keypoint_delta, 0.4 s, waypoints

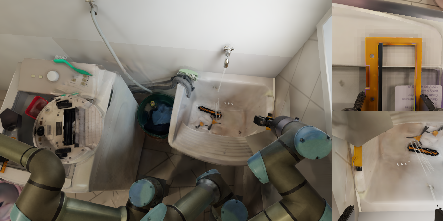R 334 778 243, 9 87 48, -98 -1 20, 88. L -992 1005 143, 1 99 10, -99 -1 17, 59. Camera 1391, -9 93 36, 99 10 0

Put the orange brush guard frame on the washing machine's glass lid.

L499500501482500502519499495
